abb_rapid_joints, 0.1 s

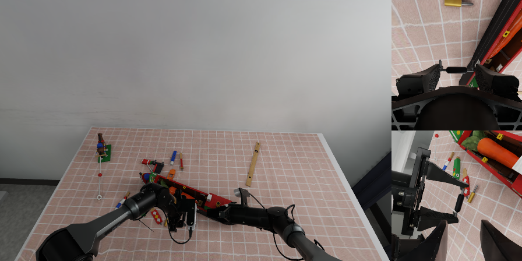R joints 6 85 -37 85 55 -67, 273 -84 157, 25 86 -45, 35 -51 -79, 30. L joints -36 100 -70 -18 48 68, 280 21 103, 10 -32 -94, 99 -6 12, 59. Camera -43 -37 890, 70 2 -71, 3 -100 0
T_ROB_R: MoveAbsJ [6.4,85.3,-36.8,84.6,54.9,-66.9], vmax, fine, tool0;
T_ROB_R: g_MoveTo 29.6;
T_ROB_L: MoveAbsJ [-35.5,100.3,-70.3,-18.4,48.4,68.2], vmax, fine, tool0;
T_ROB_L: g_MoveTo 58.9;

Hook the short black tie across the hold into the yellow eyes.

T_ROB_R: MoveAbsJ [16.5,89.1,-52.0,77.3,54.1,-52.4], vmax, fine, tool0;
T_ROB_R: g_MoveTo 28.7;
T_ROB_L: MoveAbsJ [-30.7,86.4,-59.1,-34.1,36.2,82.3], vmax, fine, tool0;
T_ROB_L: g_MoveTo 18.5;
